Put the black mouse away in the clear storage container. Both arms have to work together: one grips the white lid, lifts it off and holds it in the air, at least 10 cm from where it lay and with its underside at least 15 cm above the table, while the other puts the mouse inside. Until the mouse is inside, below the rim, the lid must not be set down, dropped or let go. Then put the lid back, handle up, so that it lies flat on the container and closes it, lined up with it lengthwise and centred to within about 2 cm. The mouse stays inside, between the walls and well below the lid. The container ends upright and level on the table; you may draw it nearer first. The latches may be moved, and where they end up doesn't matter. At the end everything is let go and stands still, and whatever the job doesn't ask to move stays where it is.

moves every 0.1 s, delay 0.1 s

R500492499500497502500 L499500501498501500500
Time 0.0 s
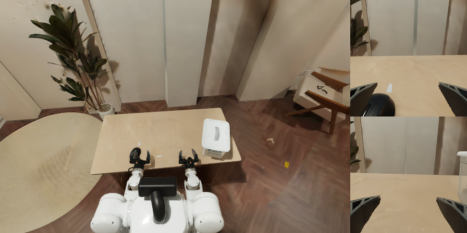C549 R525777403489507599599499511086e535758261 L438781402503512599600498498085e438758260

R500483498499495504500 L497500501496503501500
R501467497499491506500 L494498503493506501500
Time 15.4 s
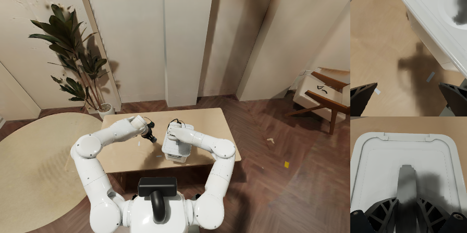C549 R510756421514587547598496478024e563682346 L458751413521594527568506427085e403658337

R499501499
R499501499
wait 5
R500501499500500500523
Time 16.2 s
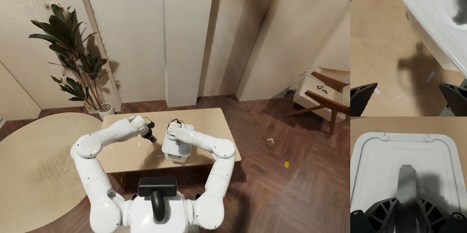C549 R510756421514587547598496479024e563682346 L458751413521594527568506427085e403658337

R500500500500500500523
R499492497501500501518
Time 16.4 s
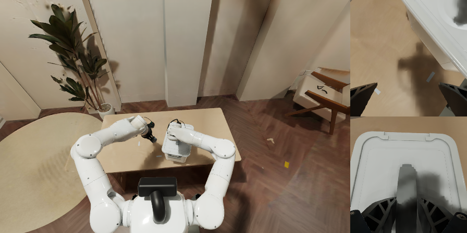C549 R510756421514587547598496479036e563682346 L458751413521594527568506427085e403658337

R497484494
R495471491503500501507
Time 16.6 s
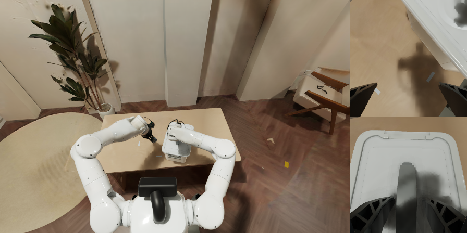C549 R509755420514587547598496479046e564682346 L458751413521594527568506427085e403658337

R493463490505500501506e504477494
R493466493504500501507e502477495
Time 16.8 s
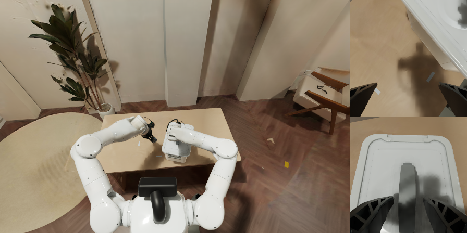C549 R508749417513586549598497479051e565679345 L458751413521594527568506427085e403658337

R496475496503500500505
R499488499
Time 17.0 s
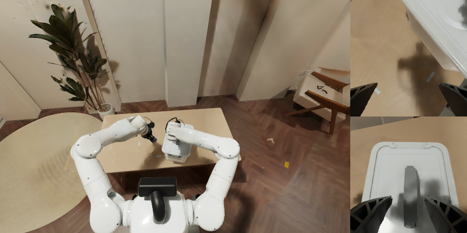C549 R507743416513585551598498479055e565675344 L458751413521594527568506427085e403658337

R500494500
R501498501
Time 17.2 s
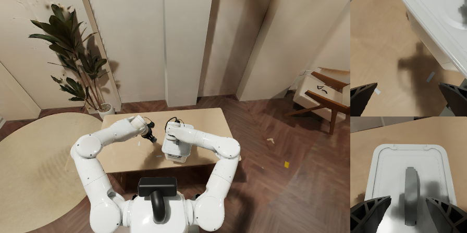C549 R506742415513585551598498479057e565674344 L458751413521594527568506427085e403658337

R501498501
R500498501
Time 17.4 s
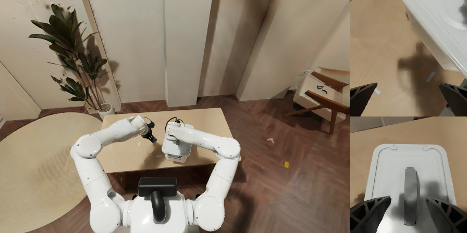C549 R506742415513585551598498479057e565674344 L458751413521594527568506427085e403658337

R500498501
R500498501
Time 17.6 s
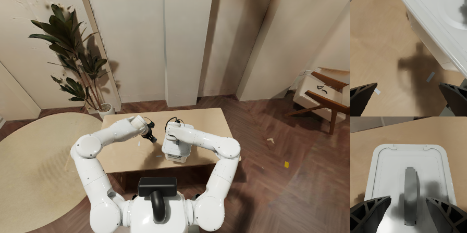C549 R506742415513585551598498479057e565674344 L458751413521594527568506427085e403658337

hold
hold
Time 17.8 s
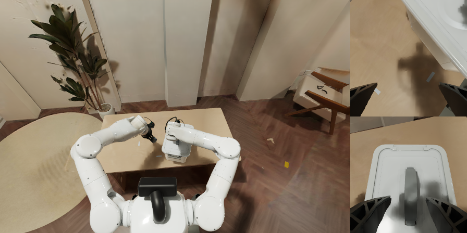C549 R506741415513585552598498479057e565674344 L458751413521594527568506427085e403658337

hold
hold
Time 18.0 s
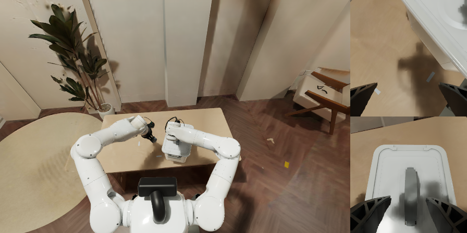C549 R506741415513585552598498479057e565674344 L458751413521594527568506427085e403658337

hold
hold
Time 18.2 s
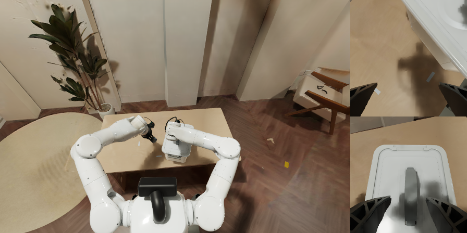C549 R506741415513585552598498479057e565674344 L458751413521594527568506427085e403658337

hold
hold
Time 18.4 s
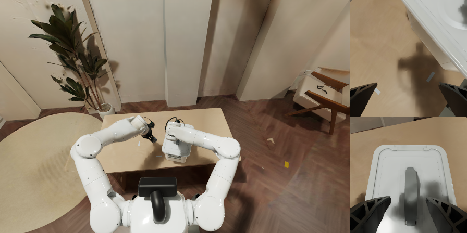C549 R506741415513585552598498479057e565674344 L458751413521594527568506427085e403658337

done
